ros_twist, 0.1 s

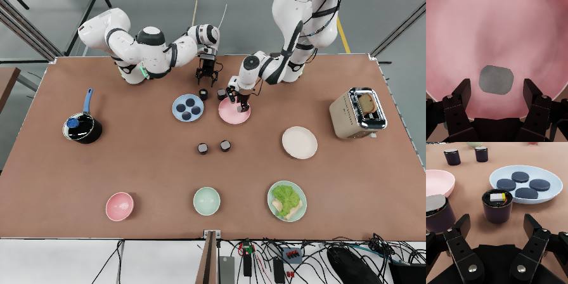R 115 -39 47, 91 -17 -38, -19 -98 0, 83. L 267 184 37, 0 1 -100, -94 -33 0, 67. Camera 822 24 940, -33 -1 -94, 0 100 -1

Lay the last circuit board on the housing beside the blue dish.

right_twist: {linear: {x: 0.000, y: 0.000, z: 0.000}, angular: {x: 0.00, y: 0.00, z: 0.00}}
right_gripper: {position: 0.082}
left_twist: {linear: {x: 0.000, y: 0.000, z: 0.000}, angular: {x: 0.00, y: 0.00, z: 0.00}}
left_gripper: {position: 0.067}
